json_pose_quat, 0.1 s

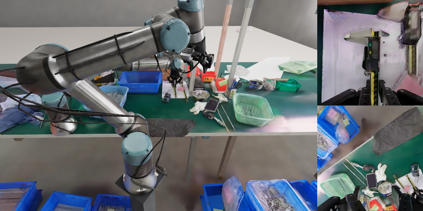R 375 -364 414, 48 1 -88, 0 100 1, 60. L 832 11 27, 0 0 -100, 58 -82 0, 17. Camera -325 -636 706, 68 48 -56, 57 -82 0
{"right": {"position": [0.375, -0.364, 0.414], "rotation": [0.248, 0.001, 0.969, 0.005], "gripper": 0.060}, "left": {"position": [0.832, 0.011, 0.027], "rotation": [0.000, 0.953, 0.303, 0.001], "gripper": 0.017}}

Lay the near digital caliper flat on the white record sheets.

{"left": {"gripper": 0.028}}
